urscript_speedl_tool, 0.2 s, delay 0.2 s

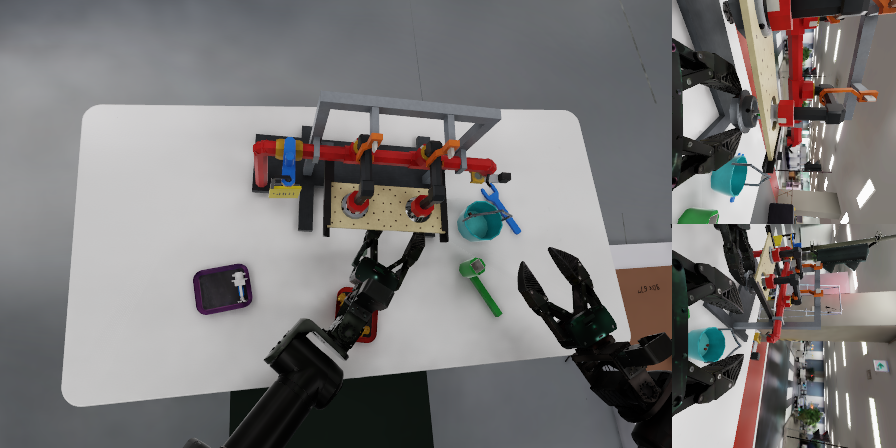R 475 667 134, -44 10 89, 90 -1 44, 60. L 263 749 218, 51 2 86, 86 0 -51, 49. Camera 850, 16 95 25, 99 -16 0

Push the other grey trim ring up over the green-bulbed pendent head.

speedl(in_tool([0.000, 0.000, 0.000, 0.00, 0.00, 0.00]), a=5) # right
rq_move(91) # right
speedl(in_tool([0.028, -0.001, 0.002, 0.02, 0.17, -0.03]), a=5) # left
rq_move(179) # left
